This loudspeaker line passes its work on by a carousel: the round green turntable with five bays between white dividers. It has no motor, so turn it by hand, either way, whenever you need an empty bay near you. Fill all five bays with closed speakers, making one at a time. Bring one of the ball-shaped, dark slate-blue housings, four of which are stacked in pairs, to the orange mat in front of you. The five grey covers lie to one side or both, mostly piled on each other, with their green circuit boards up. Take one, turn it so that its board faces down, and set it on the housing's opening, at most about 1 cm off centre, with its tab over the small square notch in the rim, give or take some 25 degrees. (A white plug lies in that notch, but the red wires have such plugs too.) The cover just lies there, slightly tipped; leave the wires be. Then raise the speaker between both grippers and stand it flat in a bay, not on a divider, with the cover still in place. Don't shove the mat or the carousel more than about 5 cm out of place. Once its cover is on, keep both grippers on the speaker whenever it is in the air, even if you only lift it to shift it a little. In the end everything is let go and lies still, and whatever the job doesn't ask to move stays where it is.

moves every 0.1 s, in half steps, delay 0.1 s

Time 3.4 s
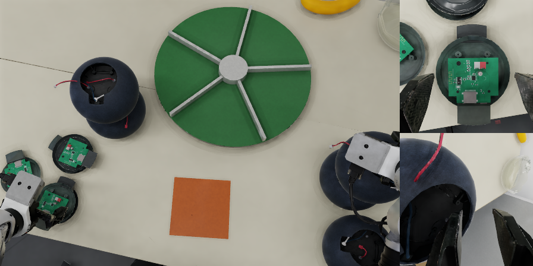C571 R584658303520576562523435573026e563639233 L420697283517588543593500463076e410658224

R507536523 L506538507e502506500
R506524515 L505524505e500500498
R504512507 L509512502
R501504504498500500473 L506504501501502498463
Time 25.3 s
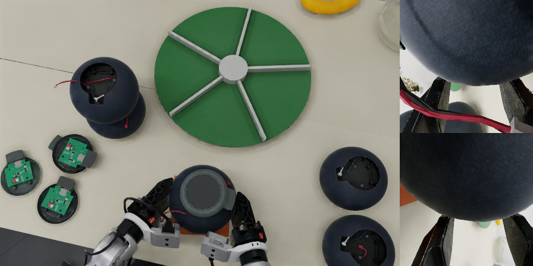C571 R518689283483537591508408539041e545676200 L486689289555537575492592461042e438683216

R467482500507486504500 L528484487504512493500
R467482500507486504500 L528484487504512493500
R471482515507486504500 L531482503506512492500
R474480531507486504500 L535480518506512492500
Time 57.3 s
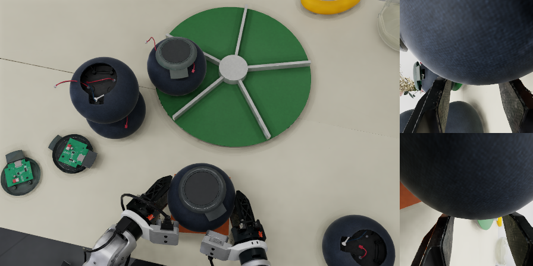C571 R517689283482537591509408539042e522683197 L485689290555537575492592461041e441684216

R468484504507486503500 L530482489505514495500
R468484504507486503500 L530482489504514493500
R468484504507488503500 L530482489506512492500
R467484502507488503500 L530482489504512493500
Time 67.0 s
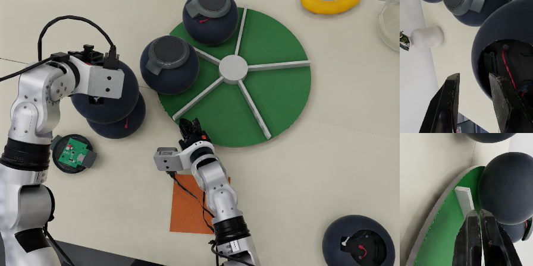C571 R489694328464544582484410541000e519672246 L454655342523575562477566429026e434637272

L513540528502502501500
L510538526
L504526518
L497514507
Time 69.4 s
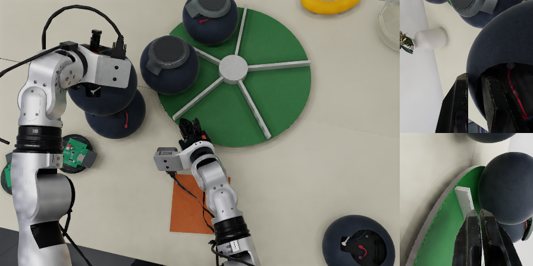C571 R489694328464544582484410541000e519672246 L456655347523575562475566429010e443632274

L504498501
hold
L496502499
hold
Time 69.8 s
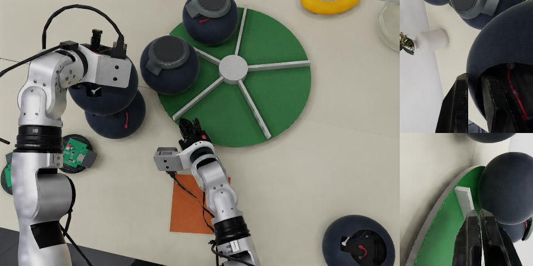C571 R489694328464544582484410541000e519672246 L456655347523575562475567430010e443632274

hold
hold
hold
hold
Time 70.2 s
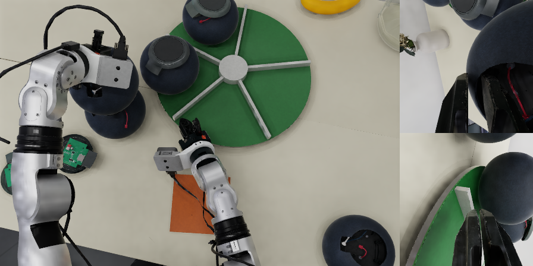C571 R489694328464544582484410541000e519672245 L457655347523574563474567430010e442633274

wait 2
R516494488506494499500 L523506482492508502490
R531490476509486496500 L547510462488516503490
R551480457515476494500 L582522429485526506490
R561470444518470496500 L605528407485532506490
R561464436516468498500 L618532390488534503490
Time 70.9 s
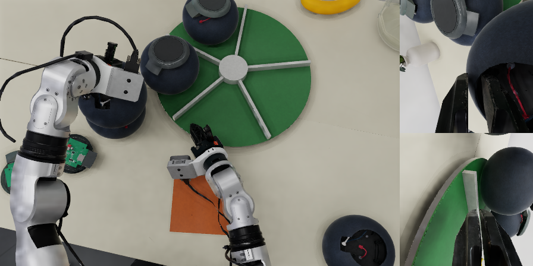C571 R496693323459542581477409535000e526675242 L464659339526580553466559427010e439638273

R558458435514468499500 L617534386494532499490
R559458437512470499500 L610540383498530499490
R563458436511474502500 L606542384501528498490e499530494
R563458436505476503500 L600548386506526499490e505524497
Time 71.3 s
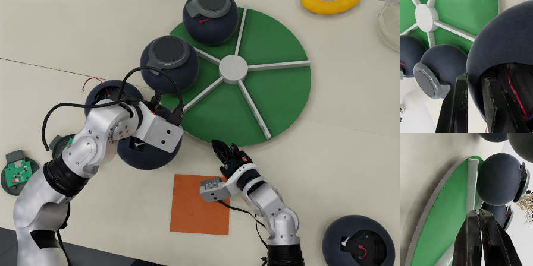C571 R507688312446538575468408523000e539675234 L484667318535584542451555432010e437647271

R563458436503478503500 L595558383505524497490
R563456438499480502500 L595562381507526494490
R565456435495480503500 L591558388511524493491
R552462451495486505500 L569546418511518493491
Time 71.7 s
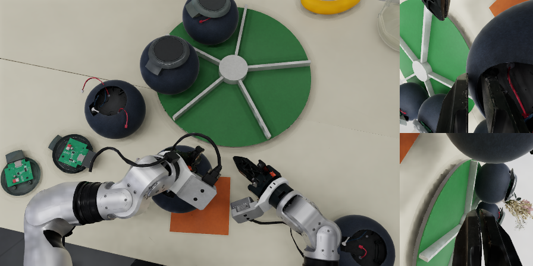C571 R518683301437539567463409519000e549672229 L500678297543583537441556442010e440653271

R539472464493492506500 L547540446509512494491e531522499
R523484482496498507500 L520536479505504497491e509516496
R519490491 L510538491
R514494497 L508524498
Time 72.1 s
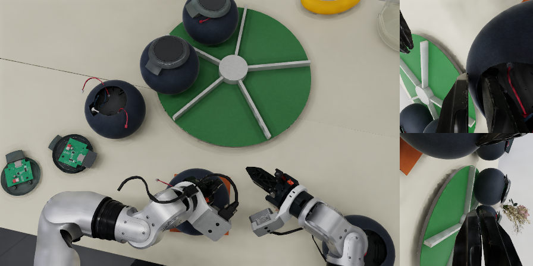C571 R522679296432540561463409519000e554667227 L507685287547581536438559449010e444657271

R514494499 L507508503
R515494501 L505500503503498497517
R513496501 L503500503503498497517
R508498500 L502500501501500498513
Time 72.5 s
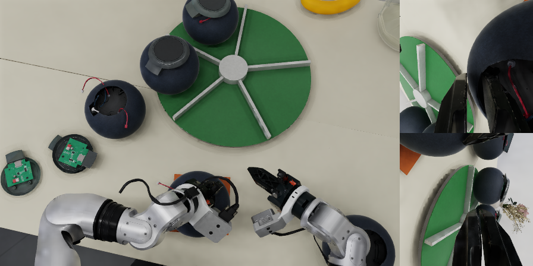C571 R523678296432539562465408519000e555667226 L508687287547580537438560449018e444658270

L501504498
hold
hold
hold
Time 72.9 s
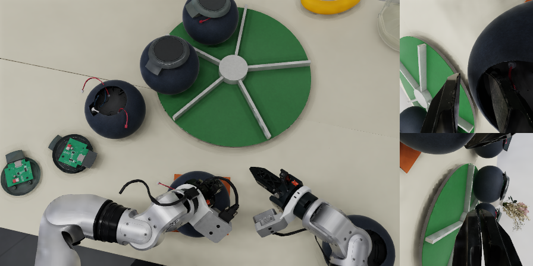C571 R524678296432539562465408519000e555667226 L508687287548580537438560449025e444659270

L487474491
L476448479500500498500
R496500499498500499500 L455440482496490491500
R491498496493498497500 L440450490489480486500
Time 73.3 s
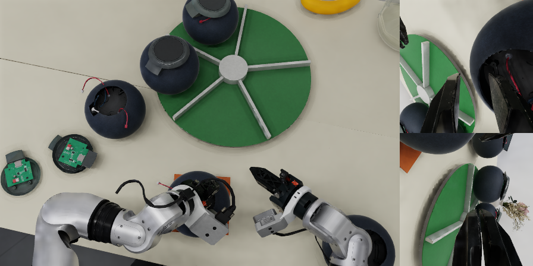C571 R524678296432539562465408520000e555667226 L506682286548579537439561449025e442657270

R482496492487498497500 L414480510478456478500
R471494488483496496500 L399502524471440472500
R464490488481498496514 L385518534470428468509
R462492488480498494507 L384514538476424467509
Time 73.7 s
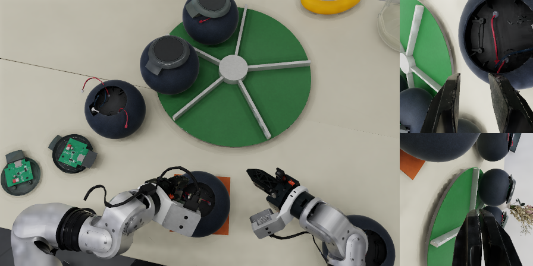C571 R522678294433546559463411527001e555667226 L490680288547579540464558427027e431659264

R463494490480500494506 L383514534480422468514
R463494490482502494500 L380514533480420470510
R463496490482504494506 L377516529485420471514
R460496489484504494505 L375516528487420470510
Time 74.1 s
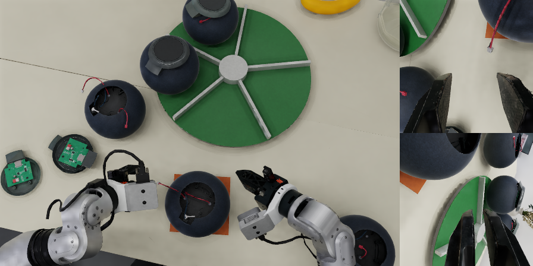C571 R517677293436555554460417538008e555666227 L469685293539578549514548413043e421665250

R461496491484506492508 L372520524489418470514
R461498491486506491506 L369520521491416471510
R461500491487508491508 L370522514494416473514
R461502493489510488505 L368524509494416473510
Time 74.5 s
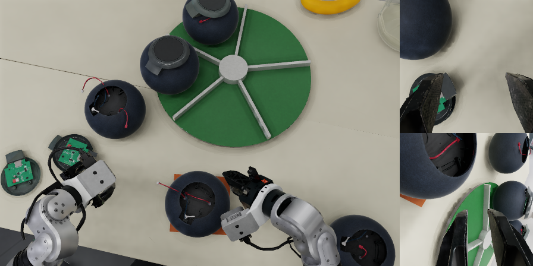C571 R511677291440562550459422548017e553667230 L448689297526576560562534429060e420672238

R463502492490512486507 L367524503495416472513
R464504494492512485505e490494527 L364524499498416474508
R464506494494512485500e492490527 L364522491500416475505
R463508492496514482500 L365522487500416475500
